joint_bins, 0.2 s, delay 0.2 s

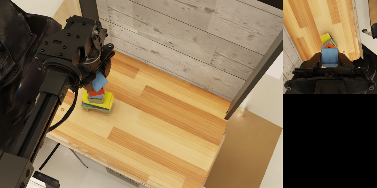R joints 9 -4 15 2 80 -63, 275 51 174, -3 0 -100, -95 31 2, 29. Camera 78 -127 764, 32 14 -94, 41 -91 0

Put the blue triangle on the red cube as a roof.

128 128 131 128 125 128 92
